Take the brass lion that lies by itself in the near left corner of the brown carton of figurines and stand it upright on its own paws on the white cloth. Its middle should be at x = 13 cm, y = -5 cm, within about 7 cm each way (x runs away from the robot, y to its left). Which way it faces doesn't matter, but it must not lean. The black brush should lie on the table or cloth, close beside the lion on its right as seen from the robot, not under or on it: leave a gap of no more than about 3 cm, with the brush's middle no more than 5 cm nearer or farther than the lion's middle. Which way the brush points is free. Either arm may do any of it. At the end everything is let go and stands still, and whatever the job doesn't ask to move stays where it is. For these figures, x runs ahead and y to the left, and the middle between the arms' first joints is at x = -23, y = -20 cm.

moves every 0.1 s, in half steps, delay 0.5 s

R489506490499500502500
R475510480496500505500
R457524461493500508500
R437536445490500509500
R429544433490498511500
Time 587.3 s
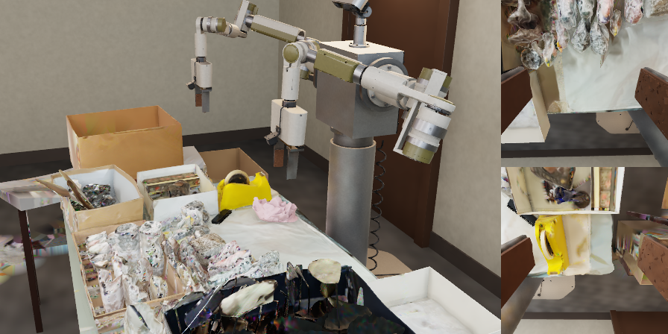C520 R453634777500600499466501594084 L522632605495600499468499595084

R427544432490500511500
R425546432490500511500
R426548430489498513500
R426546430489500513500
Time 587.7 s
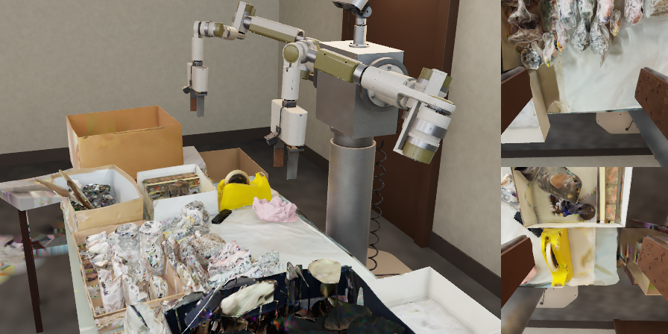C520 R445640768495600494466504594084 L522632605495600499468499595084

R425546432490500511500
R425546432491498512500
R424548429491500514500
R428548431489500513500
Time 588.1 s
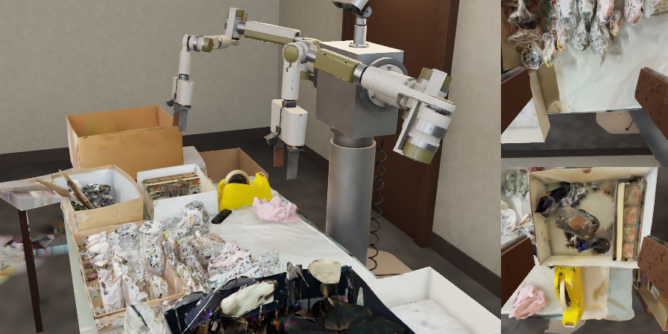C520 R429650753485598485465509593084 L522632605495600499468499595084

R427550432490500511500
R438556443493500508500
R446562450495500507500
R460566464
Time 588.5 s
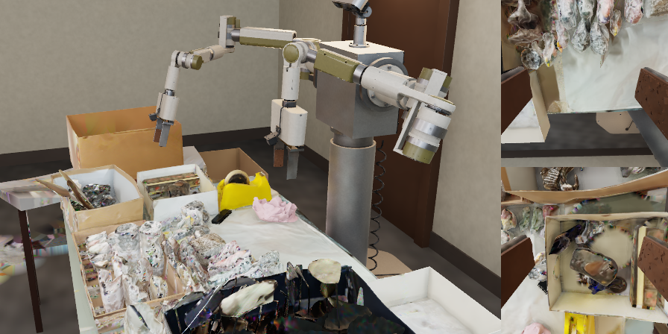C520 R411661735475594475464515592084 L522632605495600499468499595084

R468566477
R478548485
R486530493
R490512498
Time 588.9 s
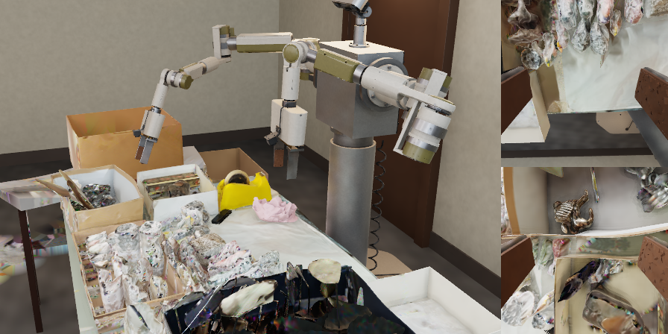C520 R399674722470590470463518591084 L522632605495600499468499595084

R492500504
R492496504
R494496504
R494496504
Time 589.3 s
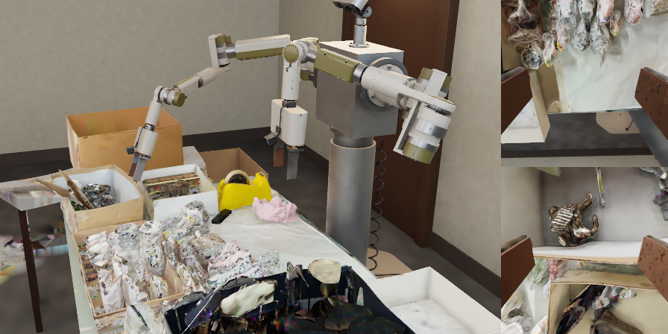C520 R396684719470591470463518591084 L522632605495600499468499595084

R492496505
R495498502
hold
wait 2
R496508499499498502460
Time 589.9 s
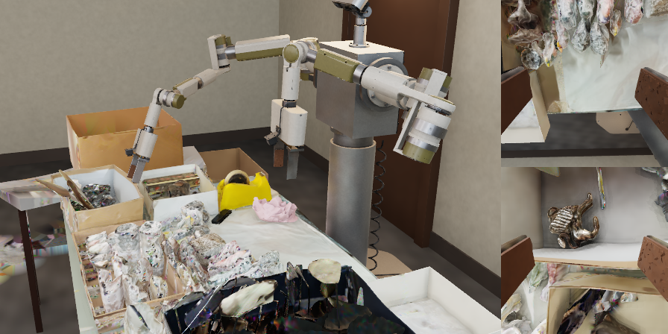C520 R396684719470591470463518591084 L522632605495600499468499595084

R491516497501498503460
R483534494504500501463
R476548489505498504478
R475558487505498504492
R473562486505498504500
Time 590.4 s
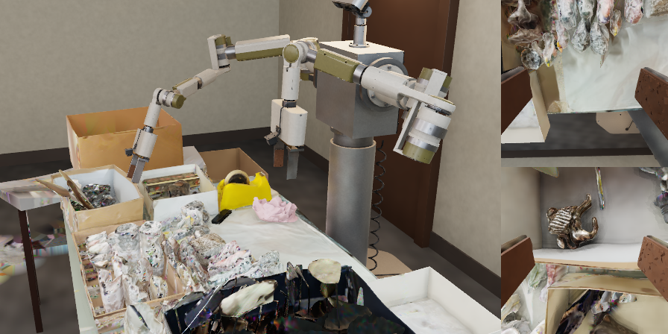C520 R395683719469590470462518591063 L522632605495600499468499595084

R475558487505498504500
R477556487505498504500
R484540492
R495524492504498501500
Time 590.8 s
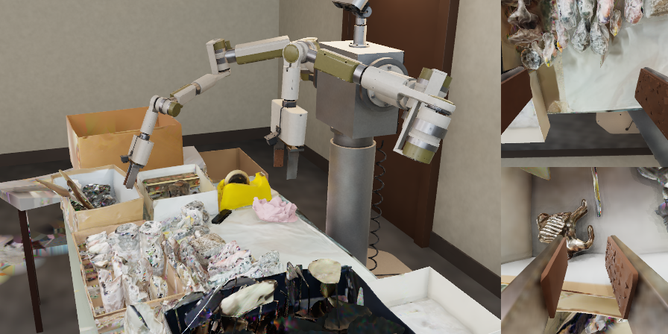C520 R390693717467590472461514591029 L522632605495600499468499595084

R495512496
R499504497
hold
hold
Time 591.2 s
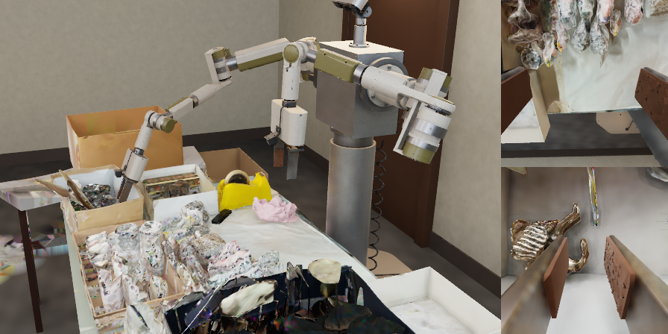C520 R385704715465590475459510591028 L522632605495600499468499595084

hold
R501506498
R498512499501502498500
R496520499
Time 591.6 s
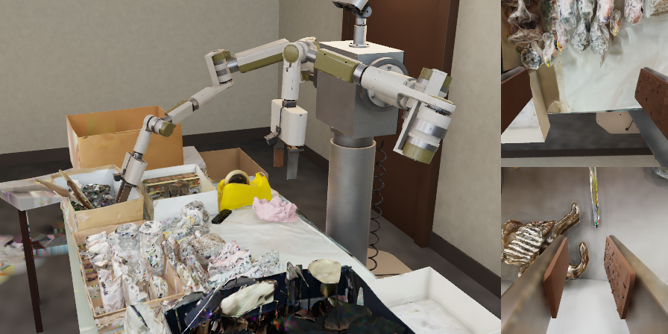C520 R384705715464590476459508591028 L522632605495600499468499595084

R498526495499500497500
R498524495
R496520494
R495518496
R496518494
R496516494
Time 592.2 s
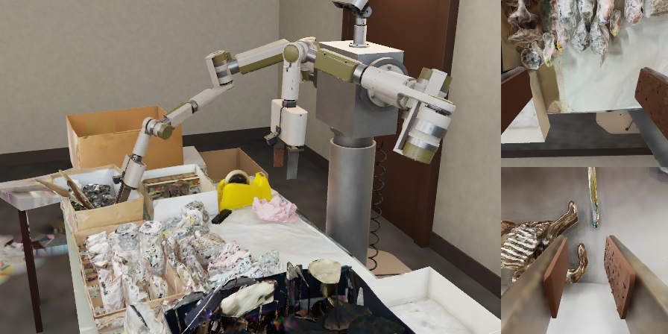C520 R383709714465591476459509591028 L522632605495600499468499595084

R495516496
R498512495
R500508496
R499504497500500500473
